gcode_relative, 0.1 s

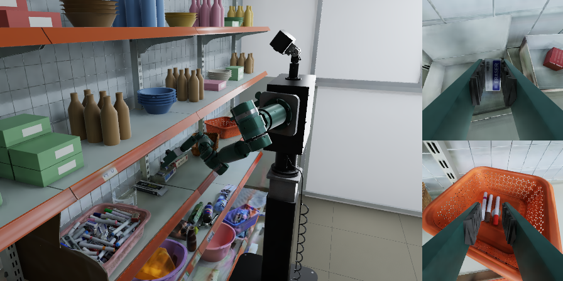R 459 -750 133, 81 -9 -58, -12 -99 -1, 28. L 603 15 53, 72 -5 -70, -10 -99 -4, 20. Camera -225 1396 779, 35 -87 -34, -93 -37 0

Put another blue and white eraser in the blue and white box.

T1 G91 G1 X0.0 Y0.0 Z0.0 A0.0 B0.0 C0.0 S28.0
T2 G91 G1 X0.8 Y-1.4 Z0.3 A0.0 B0.0 C0.0 S0.0
